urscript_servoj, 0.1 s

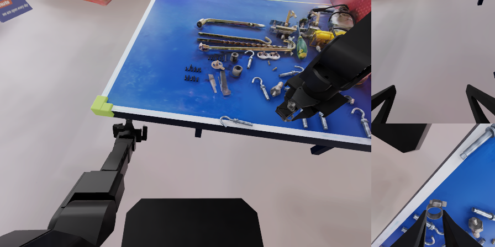R joints -93 52 111 -109 -51 59 52, 447 -242 58, 1 0 -100, 85 53 1, 22. L joints 15 -6 -1 40 -3 2 1, 606 282 -289, 83 11 -55, 1 -98 -18, 99. Torso joints 151. Base. Camera 219 25 407, 50 0 -87, 0 -100 0
servoj([-1.6192, 0.9133, 1.9305, -1.8990, -0.8909, 1.0374, 0.9067]) # right
rq_move(199) # right
servoj([0.2608, -0.1060, -0.0139, 0.6997, -0.0596, 0.0392, 0.0176]) # left
rq_move(2) # left
set_torso([0.151])
set_base([0.000, 0.000, 0.0000])

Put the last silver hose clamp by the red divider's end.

servoj([-1.6206, 0.9389, 1.9305, -1.8840, -0.8901, 1.0744, 0.8639]) # right
rq_move(216) # right
set_base([0.000, 0.000, 0.0009])
